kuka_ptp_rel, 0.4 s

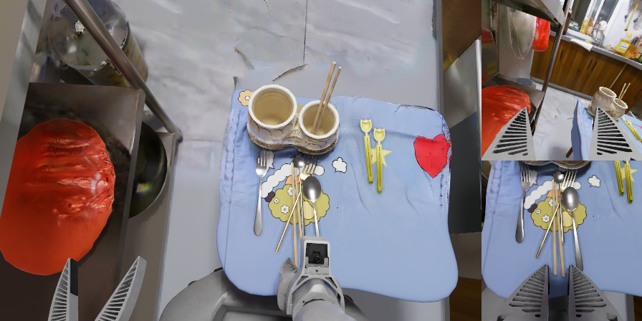R joints 70 10 -155 -132 -164 31 -11, 356 -58 36, 26 4 -97, 4 -100 -3, 35. L joints 126 -17 -9 -163 -16 23 -14, 333 257 230, 92 -1 -38, 11 -95 30, 119. Camera 374 3 857, 22 9 -97, 9 -99 -7

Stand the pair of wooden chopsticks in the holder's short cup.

R: PTP_REL {A1 0.00, A2 1.90, A3 -0.31, A4 1.36, A5 -1.16, A6 -1.75, A7 -0.88}
R: GRIP(35.9)
